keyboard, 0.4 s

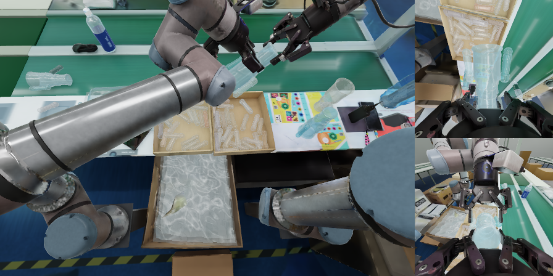R 204 389 436, -69 71 -15, -21 0 98, 63. L 165 399 426, 69 71 15, -21 0 98, 87. Camera 755, 2 93 36, 100 -2 0

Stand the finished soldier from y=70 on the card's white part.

R> x40 L> a7 r9 s1
